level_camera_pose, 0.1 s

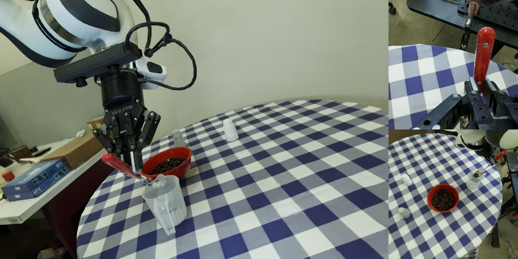R -162 151 368, -7 81 -58, -99 1 13, 14. Camera 326, -10 31 95, 95 31 0
R459538342493581442401501513014

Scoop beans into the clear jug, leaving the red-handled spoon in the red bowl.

R460537344490571430401500514000
